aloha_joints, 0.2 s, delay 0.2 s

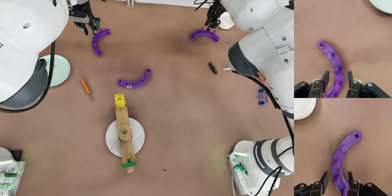R joints 43 69 -63 -73 63 107 68, 738 -458 65, 0 2 -100, -100 -2 0, 43. L joints 110 -65 -115 -83 -63 105 -164, 623 213 81, -7 -5 -100, 21 98 -6, 41. Camera -3 7 706, 38 -11 -92, -4 -99 10
[1.921, -1.139, -2.006, -1.449, -1.101, 1.838, -2.862, 0.46, 0.744, 1.208, -1.095, -1.276, 1.092, 1.870, 1.185, 0.48]

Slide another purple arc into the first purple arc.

[1.877, -1.336, -1.852, -1.375, -1.264, 1.790, -2.887, 0.46, 0.734, 1.225, -1.099, -1.239, 1.083, 1.860, 1.228, 0.48]
